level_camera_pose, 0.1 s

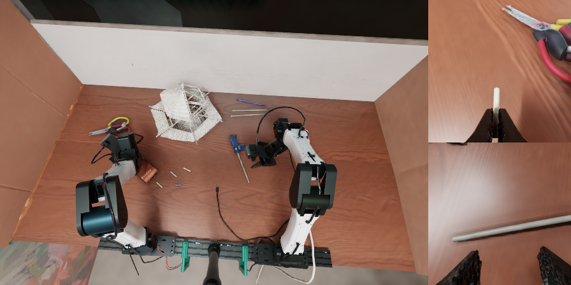R 170 839 277, -58 79 -18, -20 7 98, 45. L -433 840 324, -71 58 40, 52 6 85, 3. Camera 914, 0 92 40, 100 0 0
R543710319442579482480507598045 L392710331429558540552506585003

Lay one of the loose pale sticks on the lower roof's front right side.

R545707313442580485481504598046 L400702332428555542551503586000
